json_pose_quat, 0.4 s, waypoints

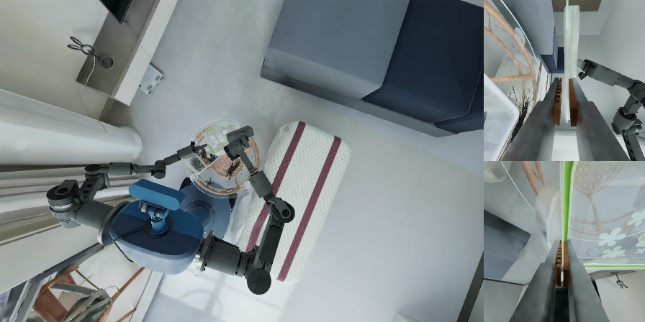R 549 -121 179, 29 24 -93, -65 76 -1, 2. L 411 37 158, 66 -75 -1, 0 -1 100, 6. Camera 359 -211 1168, 3 1 -100, 32 -95 0
{"right": {"position": [0.549, -0.121, 0.179], "rotation": [0.181, -0.339, 0.921, 0.063], "gripper": 0.002}, "left": {"position": [0.411, 0.037, 0.158], "rotation": [0.658, 0.665, 0.250, 0.249], "gripper": 0.006}}

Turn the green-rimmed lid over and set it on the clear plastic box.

{"right": {"position": [0.550, -0.122, 0.179], "gripper": 0.000}, "left": {"position": [0.412, 0.036, 0.157], "gripper": 0.000}}
